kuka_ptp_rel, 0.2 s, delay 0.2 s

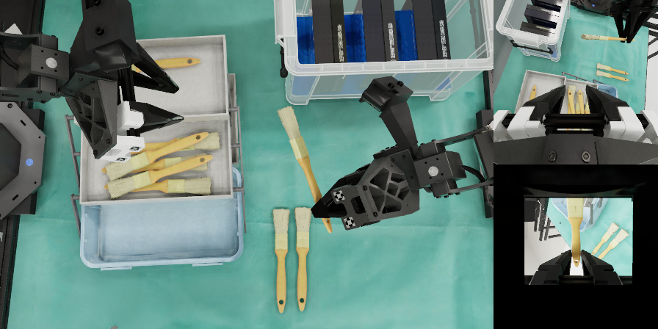R joints 13 -17 41 2 17 75, -93 -83 208, -18 74 -65, 35 -56 -75, 13. L joints 5 -27 33 -1 38 -11, 24 103 274, 5 -72 -70, -97 -20 13, 35. Camera -150 0 799, 18 3 -98, 1 -100 -2

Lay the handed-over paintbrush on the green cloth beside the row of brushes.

R: PTP_REL {A1 2.79, A2 4.45, A3 -3.87, A4 -0.48, A5 6.56, A6 7.06}
R: GRIP(0.0)
L: PTP_REL {A1 2.78, A2 2.29, A3 -3.86, A4 -0.58, A5 9.20, A6 5.79}
L: GRIP(36.5)
